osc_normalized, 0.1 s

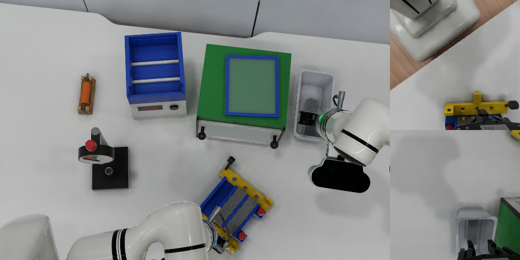R 477 -202 96, 41 -1 -91, 2 100 -1, 27. L 232 -11 47, 17 -11 -98, 55 84 0, 0. Camera 115 3 1025, 31 4 -95, 12 -99 0

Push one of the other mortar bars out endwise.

[0.000, 0.000, 0.000, 0.000, 0.000, 0.000, 0.11, -0.002, 0.000, 0.000, 0.000, 0.000, 0.000, 1.00]
